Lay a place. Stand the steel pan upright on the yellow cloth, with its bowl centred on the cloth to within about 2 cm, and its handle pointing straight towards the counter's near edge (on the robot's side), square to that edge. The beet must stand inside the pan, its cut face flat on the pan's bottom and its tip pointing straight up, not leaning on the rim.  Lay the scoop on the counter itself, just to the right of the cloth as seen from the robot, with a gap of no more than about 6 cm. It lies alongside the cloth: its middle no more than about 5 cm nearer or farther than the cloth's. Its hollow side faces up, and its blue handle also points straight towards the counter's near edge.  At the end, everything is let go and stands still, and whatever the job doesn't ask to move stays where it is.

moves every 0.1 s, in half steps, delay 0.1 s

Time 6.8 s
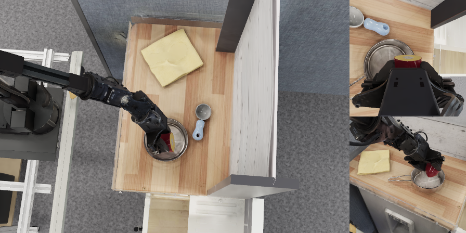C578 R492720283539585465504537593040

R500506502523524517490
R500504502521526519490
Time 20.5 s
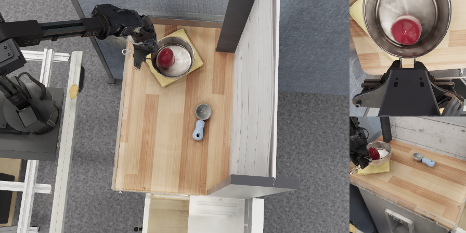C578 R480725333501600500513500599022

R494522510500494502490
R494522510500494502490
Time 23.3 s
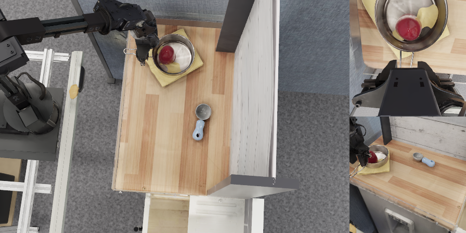C578 R481721332499600499488501599034

R538470454502472498500
R538476452502470498500
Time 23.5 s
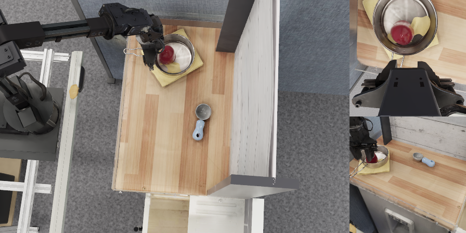C578 R485719328499600499476501597034

R540486450500470498500
R540492448500470498500
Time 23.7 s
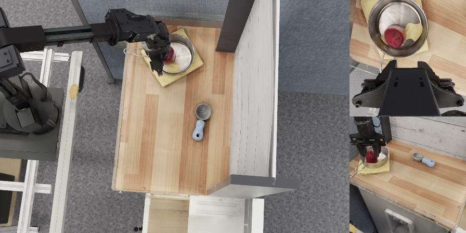C578 R489717324501600499463501593034

R540496448500470500500
R537500446500472502500
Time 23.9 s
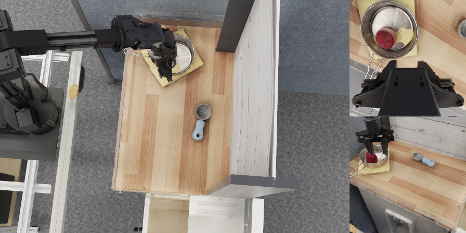C578 R492716320501600499451502587034

R537500446500470502500
R537500446500470502500
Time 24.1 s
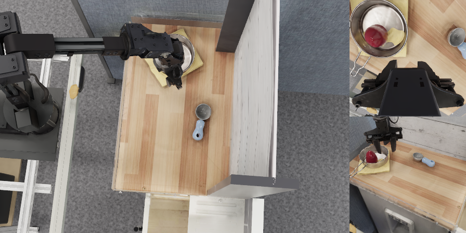C578 R497716314501600499437502577034

R537502446500470502500
R537502446500470500500
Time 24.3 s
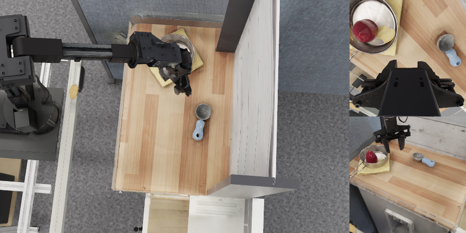C578 R500716310501600499429502571034

R535502446500470500500
R535502446500470502500
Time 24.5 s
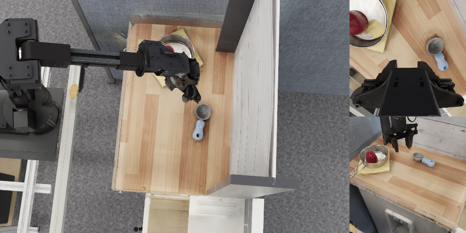C578 R504717305501600498418502558034

R535506446500470502500
R535512446500470502500
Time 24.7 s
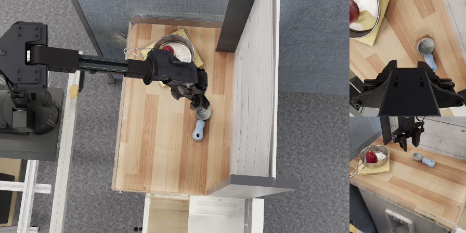C578 R507717301502600498413502549034

R530522453500472502500
R522530461500476502500
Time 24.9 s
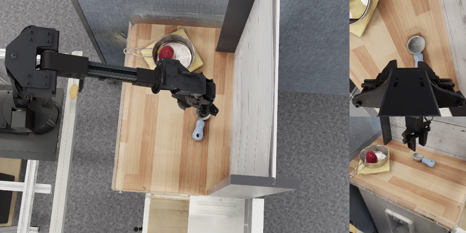C578 R510720297500600498407501536034

R515526471500484500500
R511522481500490498500
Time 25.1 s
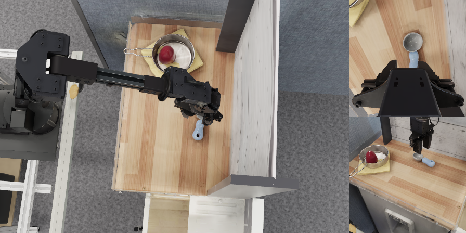C578 R511722295500600498405500530034

R509522488500492498500
R506522490500496500500
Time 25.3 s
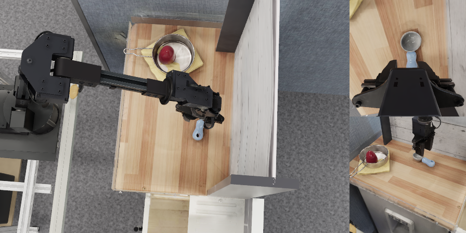C578 R512724294500600498404501527034

R504518490500496500500
R504516492
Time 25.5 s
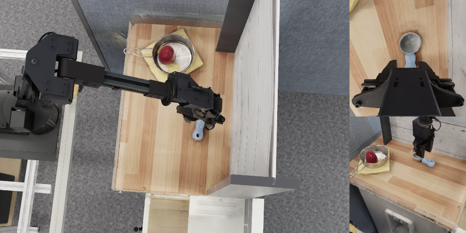C578 R512726294500600498403501525034

R504516490500498500500
R504516490500496500500
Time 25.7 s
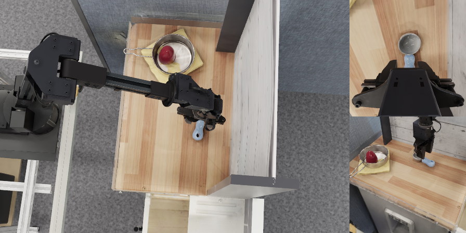C578 R513727294500600498403501523034

R504516490
R504510490
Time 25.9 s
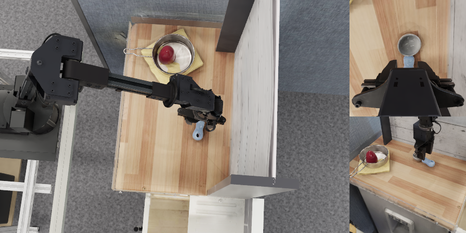C578 R513728294500600498402501522034

R502504492
R502502492
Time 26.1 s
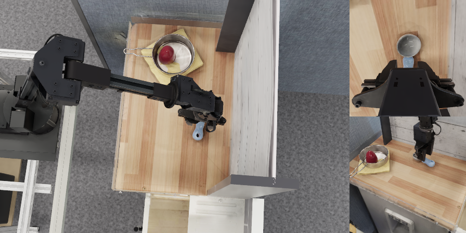C578 R513729294500600498402501522034

R502500490
R502500492
R502502492
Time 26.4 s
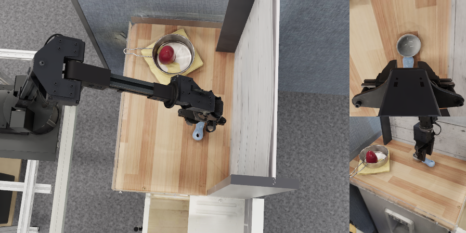C578 R513729294500600498402501522034

R502500494
hold
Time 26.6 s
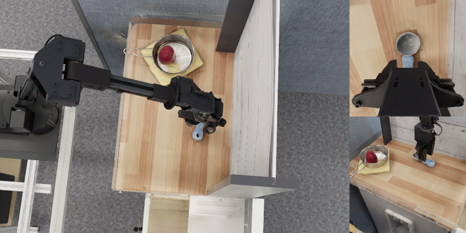C578 R513729293500600498403501522034

hold
hold
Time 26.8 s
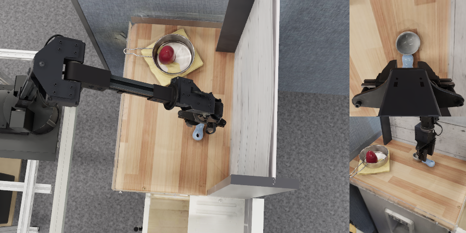C578 R513729293500600498403501523034

hold
R500510500
R500518500
R498520502
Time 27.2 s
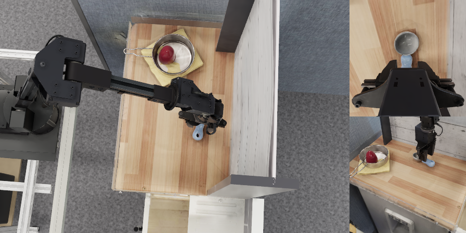C578 R514730293502600498403502523034

R496514502
R496512500
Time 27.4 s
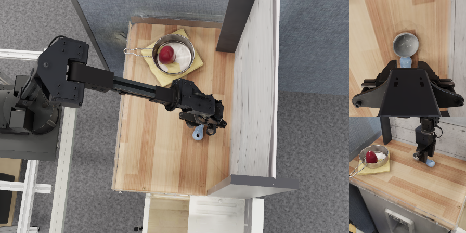C578 R514732293501600498403502523034

R496514500
R496518502
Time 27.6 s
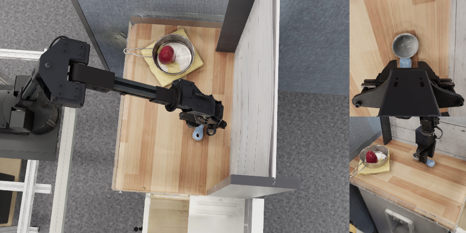C578 R514733293502600498403502523034

R494518502
R494510500
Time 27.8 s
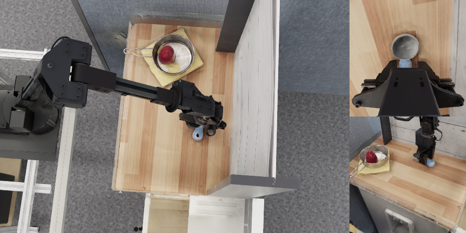C578 R514734293502600498403502523034

R496504500
hold
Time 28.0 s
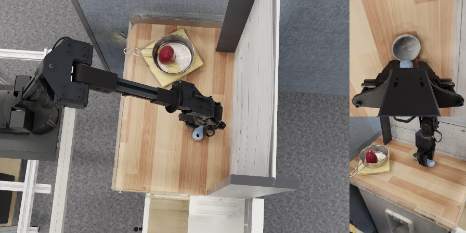C578 R513735293501600498403501523034

hold
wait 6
R498500502500498500476
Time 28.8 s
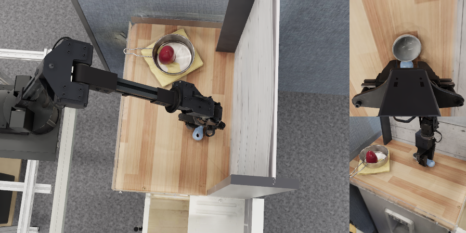C578 R513735293501600498403501523034

R500500500500498500476
R502498502500500500487
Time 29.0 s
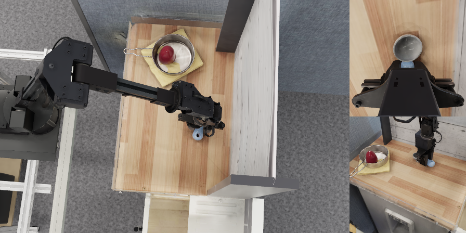C578 R513735293501600498402501522019

R502498500500500498492
R504482500500500500491
